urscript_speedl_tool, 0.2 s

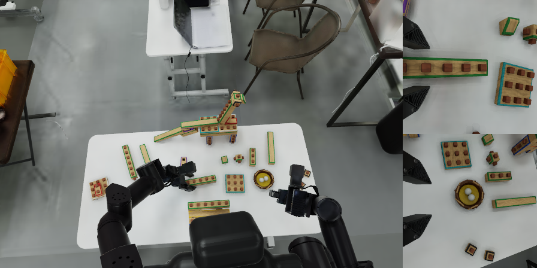R 315 1233 327, -2 94 34, 98 8 -17, 47. L -63 1434 445, 49 87 9, 19 0 -98, 57. Camera 1464, -1 89 45, 100 1 0

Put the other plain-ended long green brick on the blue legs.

speedl(in_tool([0.000, 0.000, 0.000, 0.00, 0.00, 0.00]), a=5) # right
rq_move(138) # right
speedl(in_tool([-0.002, -0.001, 0.031, 0.00, 0.00, 0.00]), a=5) # left
rq_move(113) # left
